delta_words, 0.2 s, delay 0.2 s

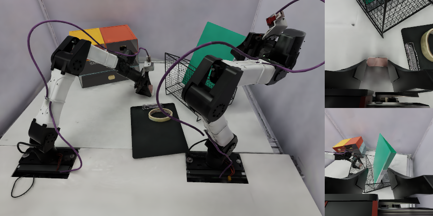R 295 326 711, -36 -1 93, 92 17 36, 66. L -67 617 866, 84 54 1, 0 1 -100, 66. Camera 637, 0 65 76, 100 0 0

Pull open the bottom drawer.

R left 44 up 33 near 23 tipnear 2 cw 3 tipright 4 open 1 L left 19 up 38 near 5 tipnear 1 ccw 2 tipleft 1 close 41
